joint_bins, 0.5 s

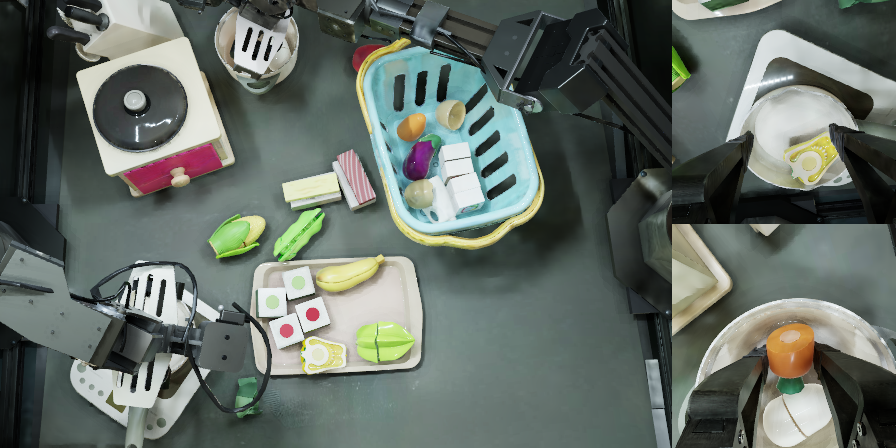R joints -30 54 -46 7 56 -15, 311 117 22, 11 41 -91, 96 -29 -1, 30. L joints -24 -8 36 5 61 -19, -95 210 88, 8 -3 -100, -98 16 -8, 59. Camera -166 3 891, 23 0 -97, -4 -100 -1

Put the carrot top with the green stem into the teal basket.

125 82 166 129 136 126 0 128 128 128 128 128 128 255
